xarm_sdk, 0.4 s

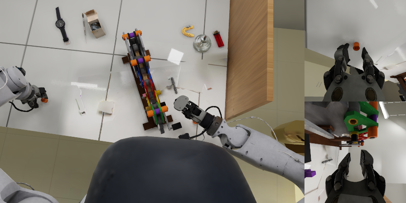R 372 -56 162, 44 90 -2, 2 1 100, 29. L 348 514 37, 1 0 -100, 62 -78 0, 36. Camera 177 14 1030, 21 2 -98, 11 -99 0
right.set_servo_cartesian([371.9, -56.2, 161.7, 91.1, -0.9, 153.8])
right.set_gripper_position(204)
left.set_servo_cartesian([348.3, 514.2, 37.0, 180.0, -0.5, 38.6])
left.set_gripper_position(257)

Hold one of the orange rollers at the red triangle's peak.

right.set_servo_cartesian([371.9, -56.2, 161.6, 91.1, -0.9, 153.8])
right.set_gripper_position(206)
left.set_servo_cartesian([349.1, 513.0, 21.6, 179.7, -0.4, 38.6])
left.set_gripper_position(260)
